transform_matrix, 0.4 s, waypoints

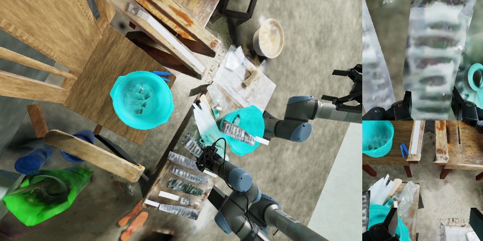R 380 -366 439, 49 -1 -87, 1 -100 2, 88. L 425 50 33, 0 0 -100, -20 -98 0, 48. Camera 927 -9 722, -42 -7 -91, -80 -44 40
right matrix: 0.871 0.014 0.490 0.380 0.021 -1.000 -0.008 -0.366 0.490 0.017 -0.871 0.439; gripper: 0.088
left matrix: 0.981 -0.196 -0.002 0.425 -0.196 -0.981 -0.002 0.050 -0.001 0.002 -1.000 0.033; gripper: 0.048

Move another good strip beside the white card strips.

left matrix: 0.981 -0.196 -0.003 0.424 -0.196 -0.981 -0.001 0.050 -0.003 0.002 -1.000 0.017; gripper: 0.007
